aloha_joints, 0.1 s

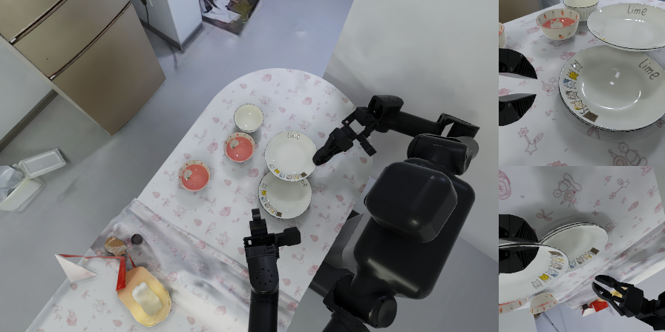R joints 29 -39 -12 -122 17 -40 54, 280 -145 84, 29 84 -46, 61 21 76, 5. L joints 50 99 29 -142 -13 12 -31, 363 153 95, 40 -48 -78, -53 58 -62, 20. Camera 285 313 1278, 16 -24 -96, -84 -55 0
[0.879, 1.734, 0.504, -2.477, -0.228, 0.211, -0.540, 0.21, 0.509, -0.687, -0.210, -2.123, 0.294, -0.694, 0.935, 0.05]

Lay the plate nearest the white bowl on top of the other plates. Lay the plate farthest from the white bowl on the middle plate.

[0.895, 1.851, 0.558, -2.425, -0.116, 0.276, -0.529, 0.24, 0.446, -0.714, -0.132, -2.113, 0.285, -0.711, 0.959, 0.00]
